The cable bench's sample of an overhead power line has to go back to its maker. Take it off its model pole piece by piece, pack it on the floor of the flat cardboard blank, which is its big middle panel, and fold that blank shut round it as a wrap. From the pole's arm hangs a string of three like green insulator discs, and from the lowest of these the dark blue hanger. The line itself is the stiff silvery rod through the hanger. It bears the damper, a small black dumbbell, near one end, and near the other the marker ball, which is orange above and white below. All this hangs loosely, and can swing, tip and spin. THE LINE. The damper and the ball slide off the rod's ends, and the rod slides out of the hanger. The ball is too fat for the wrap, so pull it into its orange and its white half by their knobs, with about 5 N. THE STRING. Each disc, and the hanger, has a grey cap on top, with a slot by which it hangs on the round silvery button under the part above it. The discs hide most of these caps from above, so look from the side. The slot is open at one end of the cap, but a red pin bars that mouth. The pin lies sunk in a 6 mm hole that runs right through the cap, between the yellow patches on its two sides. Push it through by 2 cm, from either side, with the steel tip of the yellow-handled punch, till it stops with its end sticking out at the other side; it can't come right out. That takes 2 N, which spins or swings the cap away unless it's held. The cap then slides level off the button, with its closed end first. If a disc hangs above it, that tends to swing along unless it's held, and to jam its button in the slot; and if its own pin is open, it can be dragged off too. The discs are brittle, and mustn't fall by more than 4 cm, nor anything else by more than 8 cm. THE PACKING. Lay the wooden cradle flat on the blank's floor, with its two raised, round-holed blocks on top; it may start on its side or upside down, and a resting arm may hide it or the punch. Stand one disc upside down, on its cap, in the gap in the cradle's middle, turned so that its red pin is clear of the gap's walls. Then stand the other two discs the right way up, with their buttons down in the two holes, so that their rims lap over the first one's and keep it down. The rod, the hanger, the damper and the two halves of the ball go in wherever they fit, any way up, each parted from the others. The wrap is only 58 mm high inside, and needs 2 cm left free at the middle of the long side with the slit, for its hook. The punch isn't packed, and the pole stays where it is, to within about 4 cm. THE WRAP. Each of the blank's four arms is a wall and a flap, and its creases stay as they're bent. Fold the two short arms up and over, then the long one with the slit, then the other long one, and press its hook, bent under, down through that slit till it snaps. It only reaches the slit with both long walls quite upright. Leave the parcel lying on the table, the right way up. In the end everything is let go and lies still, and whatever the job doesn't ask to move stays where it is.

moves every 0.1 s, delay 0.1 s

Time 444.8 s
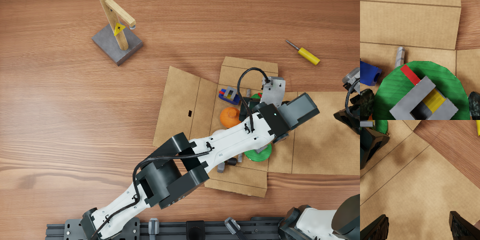C571 R589681320471589536577500564057 L548709334505578562599503489078

L499501501
hold
L499499501
L499499501
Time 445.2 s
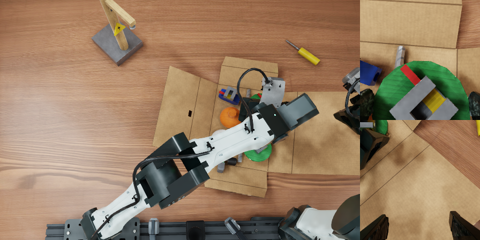C571 R589681320471589536577500564057 L548709334505578562599503488078

L499498501
L500497502
L500497502
L500497502
L500497502
L500497502
L500497502
L500497502
L500497502
L500497502
L499497503
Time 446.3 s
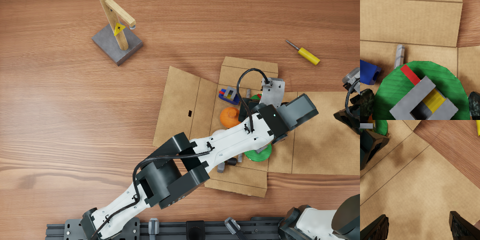C571 R589681320471589536577500564057 L548710333505578562599503488078

L498496505500499499490
L499496504
L500496503
L501496501
L502496500
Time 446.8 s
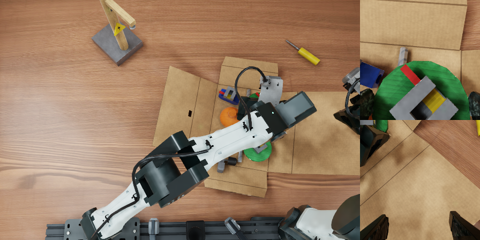C571 R589681320471589536577500564057 L547710335504579562599503489078

L502496500
L502496500
L502496500
L502496500
L502496500
L502496500
L502496500
L502496500
L502496500
L503496499
L505496498
L505496499
L505497499
L503499498
L503500498
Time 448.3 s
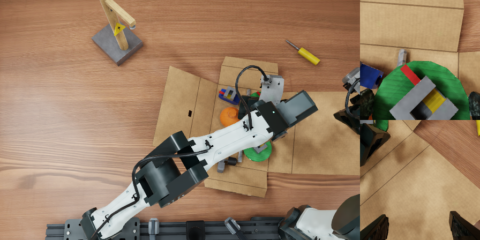C571 R589681320471589536577500564057 L547709335505578562599503489078

L503500498
L503500498
L503500498
L503500498
L502501498
L502501498
L502501498
L502501499
L501501499
L502501499
L501504498
L501507498
L500508498
L500511497499500502490
L498515496499500503490
L498514497499500503490
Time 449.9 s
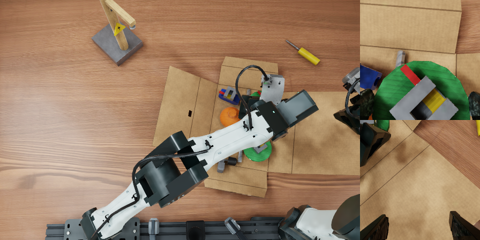C571 R589681320471589536577500564057 L548709335505578562599502489078

L498511497
L499508498
L499507498
L499507498
L499506498
L499506497
L499506498
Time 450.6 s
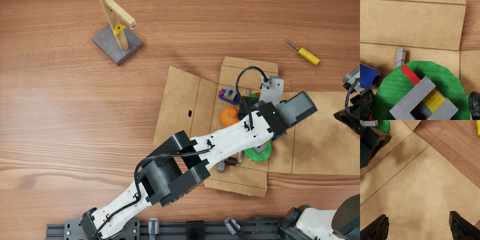C571 R589681320471589536577500564057 L547711335504579562599503489078

L499504498
L499504498
L499503498
L499503498
L499503498
L499503499
L499503499
L499503498
L499503498
L499503499
L499503499
L499498499
L500494499501500499490
L501490499
L501486500502500498490
L502482500502500497490
L502478500503500496490
L502478500503500496490
L502479500502500496490
L502479500503500496490
L502479500503500496490
L502479500502500496490
L502479500502500496490
L502479500503500496490
L502479500503500496490
L502479500502500496490
L502479500502500496490
L502479500503500496490
L502479500503500496490
L502479500502500496490
L500500500500500500490
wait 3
L501493500501500499490
L502483500502500497490
L502478500503500496490
L502478500503500496490
L502479500502500496490
L502479500502500496490
L502479500502500496490
L502479500503500496490
L502479500502500496490
